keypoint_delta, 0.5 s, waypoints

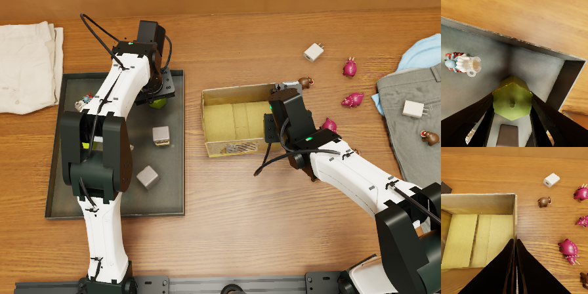R 136 808 371, -5 76 65, 100 -1 8, 5. L -176 862 457, -6 98 18, 96 1 27, 48. Camera 898, -1 94 34, 100 1 0

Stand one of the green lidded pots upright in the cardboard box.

R500500500506500500495501499 L500470497485501494515501503
